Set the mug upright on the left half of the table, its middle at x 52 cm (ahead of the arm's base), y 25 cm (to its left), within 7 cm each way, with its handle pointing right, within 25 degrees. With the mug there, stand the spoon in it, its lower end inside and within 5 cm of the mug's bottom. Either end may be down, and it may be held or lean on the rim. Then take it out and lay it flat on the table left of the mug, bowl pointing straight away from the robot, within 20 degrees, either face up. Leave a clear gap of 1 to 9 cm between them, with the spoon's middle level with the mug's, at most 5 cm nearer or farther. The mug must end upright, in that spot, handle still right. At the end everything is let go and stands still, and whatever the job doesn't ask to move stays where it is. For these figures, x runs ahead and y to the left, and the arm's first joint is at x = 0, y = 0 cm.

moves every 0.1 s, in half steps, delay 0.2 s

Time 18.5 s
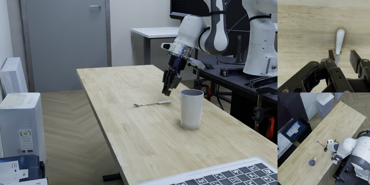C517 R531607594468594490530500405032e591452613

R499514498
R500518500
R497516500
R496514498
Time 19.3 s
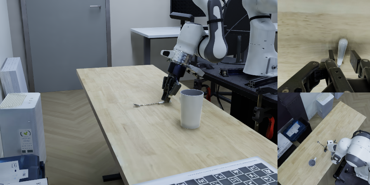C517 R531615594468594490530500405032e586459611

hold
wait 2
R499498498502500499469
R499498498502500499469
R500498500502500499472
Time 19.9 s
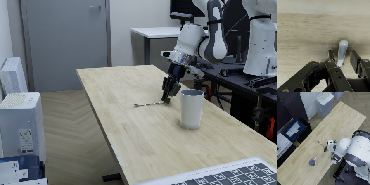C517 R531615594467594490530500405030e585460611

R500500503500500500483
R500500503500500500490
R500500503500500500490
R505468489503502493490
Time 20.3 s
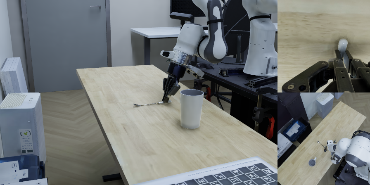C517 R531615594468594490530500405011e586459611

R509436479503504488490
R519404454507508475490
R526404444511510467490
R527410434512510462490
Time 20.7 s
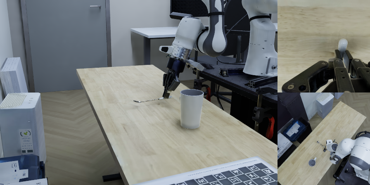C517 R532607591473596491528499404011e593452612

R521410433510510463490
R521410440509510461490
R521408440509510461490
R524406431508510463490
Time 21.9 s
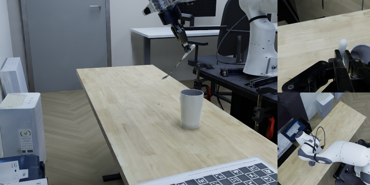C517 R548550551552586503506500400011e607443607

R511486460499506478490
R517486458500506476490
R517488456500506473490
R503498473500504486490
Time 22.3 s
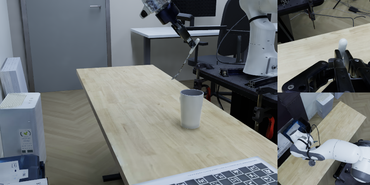C517 R551545542567574500501500400011e599451602

R505492479497502490490
R511486477499502488490
R511492475500504486490
R505498479499502488490
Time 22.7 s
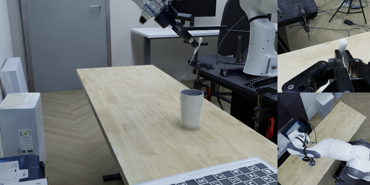C517 R553544537575566498498500400011e593458599

R507494483499502491490
R506490481499502491490
R508494480499502491490
R506496484499502491490
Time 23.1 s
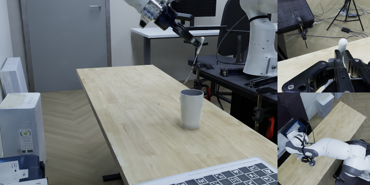C517 R554544534579561497496500400011e591462598

R505496489
R504494495
R502496496
R503498498
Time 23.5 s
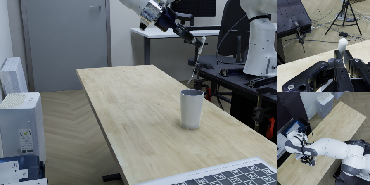C517 R555544531582557495495500400011e589464598

R503498498
R503498498
R503498498
R504498495
R502498496
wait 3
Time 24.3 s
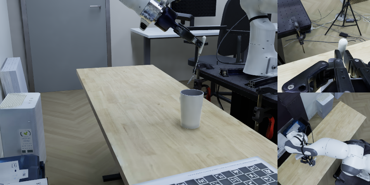C517 R555543531582557495495500400011e589465597

R502526499
R500554500
R500574500
R500570500
R500560500
R500562500
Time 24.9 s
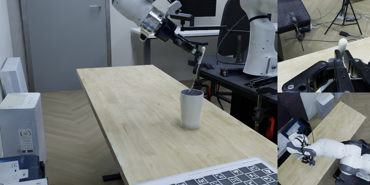C517 R555554531582556495494500400011e587468596

R500562500
R500552500
R500538500
R498518501
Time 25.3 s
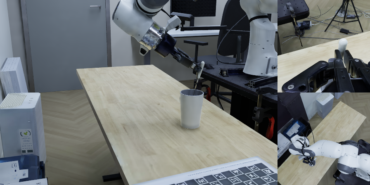C517 R555566531582557495494500400011e585473595

R498518501
R498518501
R500524500
R500520500
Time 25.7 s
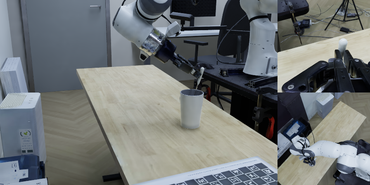C517 R555571531582557495494500400011e584475594

R497514500
R497514500
R500516500
R500514500
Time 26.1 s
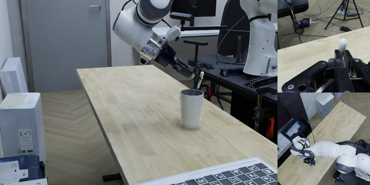C517 R555574531582557495494500400011e584477594

R498506501
hold
hold
hold
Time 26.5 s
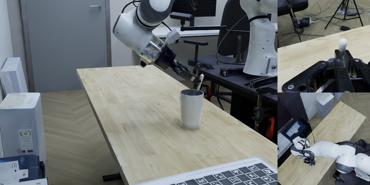C517 R555576531582557495494500400011e583478593

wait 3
R500486500
R500470500
R501432502
R503406500
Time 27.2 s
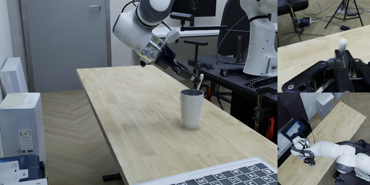C517 R555575531582557495495499400011e584477594

R503392500
R504394499501500502490
R510422490501496509490
R516444481503494518490
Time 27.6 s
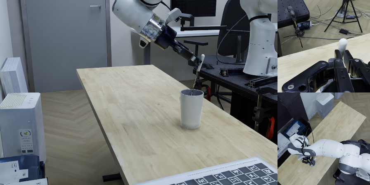C517 R555556530582557495495499400011e587469596

R527478466503492528490
R530498459502490533490
R528514463501490536490
R524522468500490534490
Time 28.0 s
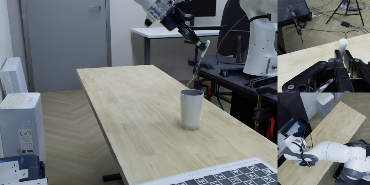C517 R558546525572569500500499400011e594459596

R518540480498492531490
R513554491498492531490
R510568497497492530490
R510568497497490530490
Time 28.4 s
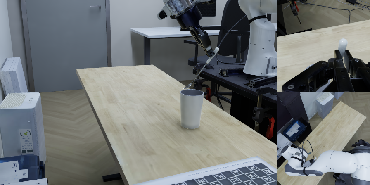C517 R562552518553584504508500400011e604451595

R510568497497492530490
R509568499497492530490
R510568500497492530490
R509566499494492529490
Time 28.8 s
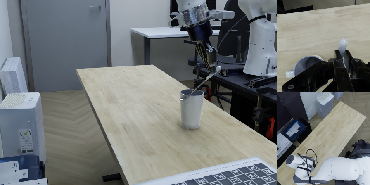C517 R564566517534594505515500401011e611447595

R508566497494492529490
R509566499494492529490
R506566498495492531490
R506566498494494529490
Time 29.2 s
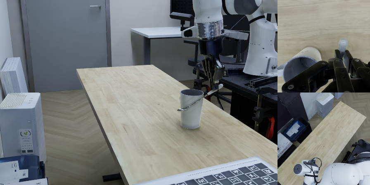C517 R566580516514599502522499402011e615446593

R506568498494494529490
R505566497492492530490
R505566497492492530490
R505564497491494529490
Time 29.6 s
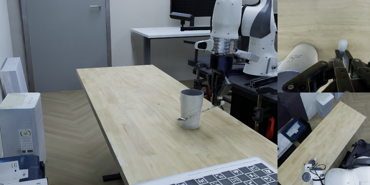C517 R567593515493600498528500404011e618449587

R498538501493496517490
R497530500495498513490
R494524502497498512490
R499532498496496515490
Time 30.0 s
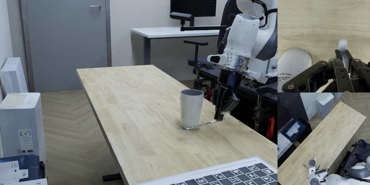C517 R569605514478597492533499406011e625456577

R506528498495498511490
R496514501497500507490
R491510504
R494514502
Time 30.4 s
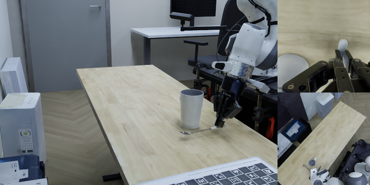C517 R570611513471595489536500407011e630461571

R496516498500500503490
R496512498
R497512500498502504490
R496508501
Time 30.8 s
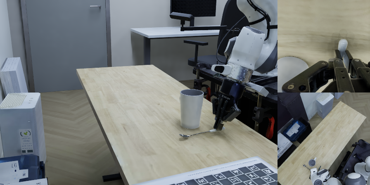C517 R570613513470595489536500407011e630463570

R496504501
hold
hold
hold
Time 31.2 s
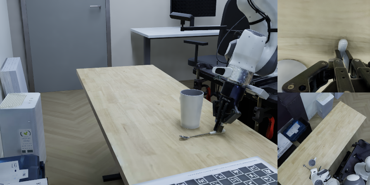C517 R570615513469594488536500407011e631465568

hold
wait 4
R500500500500498500540
R500500500500498500540
R500488500500500500540
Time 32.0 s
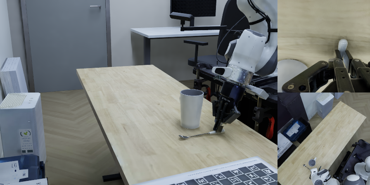C517 R569615513469594488535500406012e632465568

R502476499500500500540
R506446501500500500540
R511426505500500500540
R510416507500500500536
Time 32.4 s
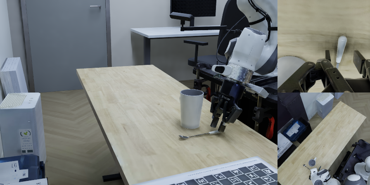C517 R569612513468594488535500406047e632463570

R510420507500498500526
R508444504500498500516
R506464505500500500507
R502486503
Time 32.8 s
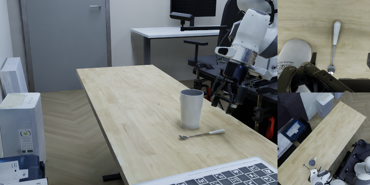C517 R571597513468594488536500407085e635452577

R501496502
hold
hold
hold
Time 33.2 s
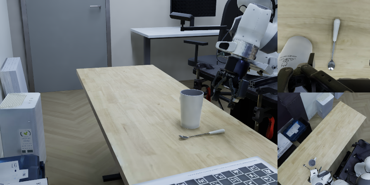C517 R571594514468594488535500406088e636450580

hold
hold
hold
hold
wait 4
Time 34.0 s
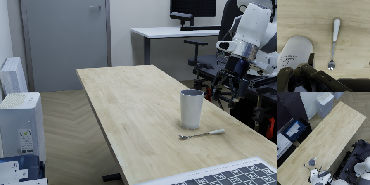C517 R571594514468594488536500407088e636449580

hold
hold
hold
hold
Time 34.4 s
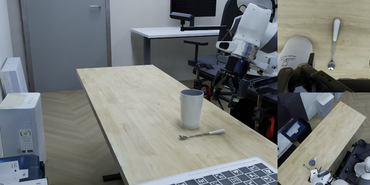C517 R571594514468594488536500407088e636449580

hold
hold
hold
hold
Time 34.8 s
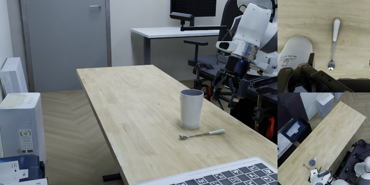C517 R571594514468594488536500407088e636449580

done
